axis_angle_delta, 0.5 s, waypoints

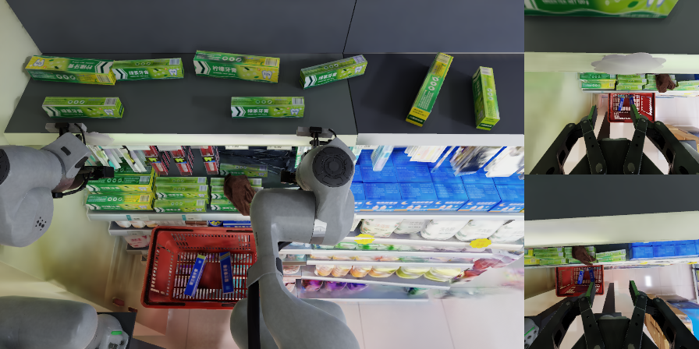R 346 -336 397, 45 1 -89, -2 -100 -2, 70. L 351 209 416, 50 -2 -87, 3 -100 4, 71. Camera -105 -222 1175, 51 0 -86, 0 -100 0

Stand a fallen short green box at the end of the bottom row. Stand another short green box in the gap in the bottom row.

right position: 4.9 -5.5 13.2; rotation: 0.39 0.15 -0.91 25.5; gripper: 7.0
left position: 3.1 -3.8 12.8; rotation: -0.69 0.12 0.71 37.3; gripper: 7.1
